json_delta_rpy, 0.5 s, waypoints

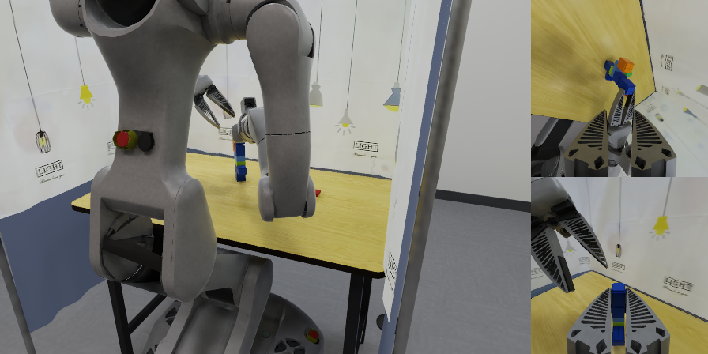R 534 111 178, 76 56 -34, 59 -81 -1, 31. L 495 151 238, -2 -72 -69, 78 -44 44, 58. Camera -604 -440 529, 86 35 -38, 37 -93 0

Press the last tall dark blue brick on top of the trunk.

{"right": {"position": {"x": 0.0, "y": 0.0, "z": -6.0}, "rotation": {"roll": -0.1, "pitch": 0.2, "yaw": 0.1}, "grip": 0.00}, "left": {"position": {"x": 0.3, "y": 0.1, "z": 0.2}, "rotation": {"roll": 0.0, "pitch": -0.1, "yaw": -0.1}, "grip": 0.50}}
